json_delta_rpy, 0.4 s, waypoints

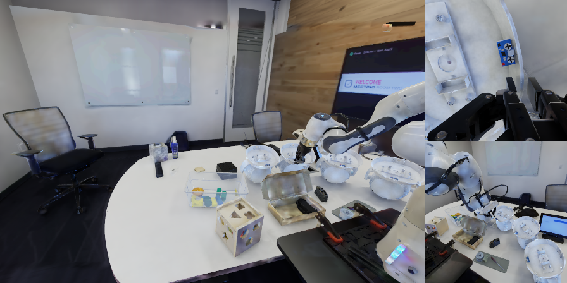R 610 -164 184, 39 -13 -91, -76 51 -40, 21. Camera -150 634 655, 89 -29 -35, -29 -96 3

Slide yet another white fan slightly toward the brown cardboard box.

{"arm": {"position": {"x": -43.7, "y": 12.2, "z": 97.3}, "rotation": {"roll": -0.7, "pitch": 0.3, "yaw": -0.3}, "grip": 0.83}}
